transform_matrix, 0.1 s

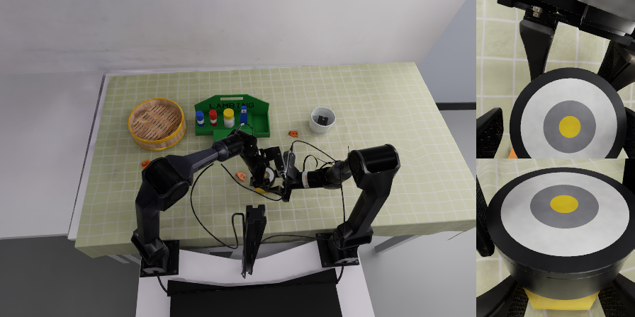R 222 -82 46, 19 85 -50, 98 -22 0, 50. L 231 -61 92, -4 -34 -94, -100 -7 7, 86. Camera -196 48 991, 48 -2 -88, -5 -100 0
right matrix: 0.108 0.976 0.187 0.222 0.488 -0.216 0.846 -0.082 0.866 0.000 -0.500 0.046; gripper: 0.050
left matrix: 0.085 -0.995 -0.044 0.231 -0.938 -0.065 -0.340 -0.061 0.335 0.071 -0.939 0.092; gripper: 0.086

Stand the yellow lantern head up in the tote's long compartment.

right matrix: 0.107 0.977 0.186 0.221 0.489 -0.215 0.846 -0.082 0.866 0.000 -0.500 0.046; gripper: 0.009
left matrix: 0.166 -0.985 0.047 0.228 -0.925 -0.172 -0.339 -0.063 0.342 0.013 -0.940 0.099
